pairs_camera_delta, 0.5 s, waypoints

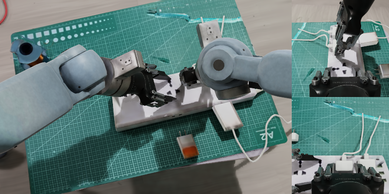R 120 -49 1098, -7 3 100, 97 -22 7, 51. L 59 -20 1093, 61 8 79, 24 93 -28, 50. Camera 1088, 0 -29 -96

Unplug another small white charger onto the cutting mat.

R: position x=+0 y=+1 z=+1 rotation rx=+0.0 ry=+0.0 rz=-0.1 grip=-29 | L: position x=-3 y=+3 z=+6 rotation rx=-0.1 ry=-0.4 rz=+0.0 grip=+1
